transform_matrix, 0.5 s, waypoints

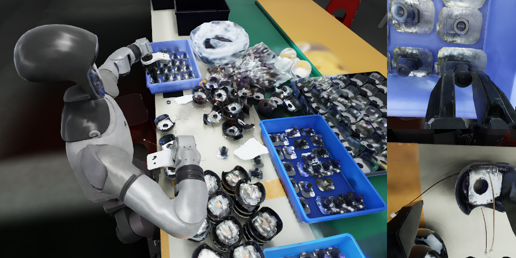R 157 -69 79, -16 17 -97, 17 98 14, 80. L 207 446 67, 17 -4 -99, -14 -99 1, 16. Camera 105 -407 697, 21 61 -77, 94 -33 0
right matrix: -0.973 0.167 -0.160 0.157 0.139 0.976 0.169 -0.069 0.184 0.142 -0.973 0.079; gripper: 0.080
left matrix: 0.976 -0.143 0.167 0.207 -0.139 -0.990 -0.035 0.446 0.170 0.011 -0.985 0.067; gripper: 0.016

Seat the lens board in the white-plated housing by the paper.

right matrix: -0.973 0.167 -0.161 0.157 0.140 0.976 0.169 -0.069 0.185 0.142 -0.972 0.079; gripper: 0.081
left matrix: 0.974 -0.152 0.167 0.221 -0.149 -0.988 -0.030 0.441 0.170 0.005 -0.985 0.137; gripper: 0.008
